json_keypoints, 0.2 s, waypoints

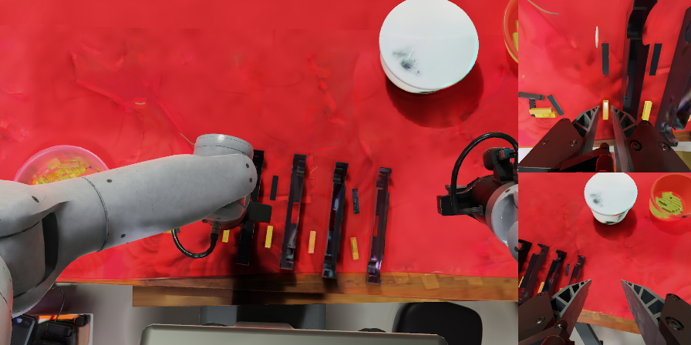R 261 -283 163, 33 5 -94, 15 -99 0, 43. L 209 73 26, -12 2 -99, -10 -99 -1, 17. Camera 98 14 1086, 19 1 -98, 4 -100 0
{"right": {"points": [221.1, -288.7, 275.9, 256.3, -251.6, 162.8, 265.9, -314.0, 163.0]}, "left": {"points": [223.3, 70.2, 145.0, 207.1, 54.1, 25.7, 210.9, 91.3, 26.0]}}

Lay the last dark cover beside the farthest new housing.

{"right": {"points": [221.0, -288.4, 275.9, 256.1, -250.8, 162.8, 265.9, -314.4, 163.0]}, "left": {"points": [226.0, 81.4, 171.0, 213.3, 63.4, 51.5, 211.9, 101.3, 52.0]}}
